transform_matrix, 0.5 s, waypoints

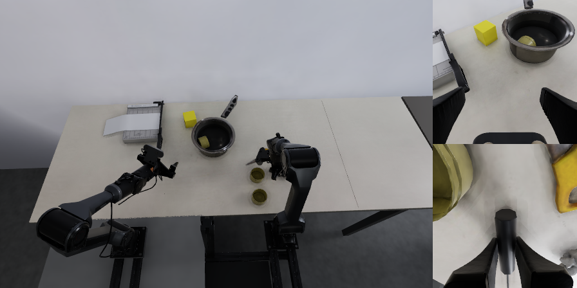R 272 -346 20, -14 -21 -97, 89 -46 -3, 22. L 289 157 156, 71 -35 -61, -51 -85 -11, 94. Camera -191 -31 1031, 53 -3 -85, -5 -100 0
right matrix: 0.438 0.889 -0.136 0.272 0.864 -0.458 -0.210 -0.346 -0.249 -0.025 -0.968 0.020; gripper: 0.022
left matrix: 0.479 -0.510 0.715 0.289 -0.389 -0.853 -0.348 0.157 0.787 -0.111 -0.607 0.156; gripper: 0.094

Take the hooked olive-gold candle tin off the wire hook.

right matrix: 0.653 0.752 0.087 0.282 0.752 -0.631 -0.191 -0.332 -0.089 0.191 -0.978 0.085; gripper: 0.000
left gripper: 0.095
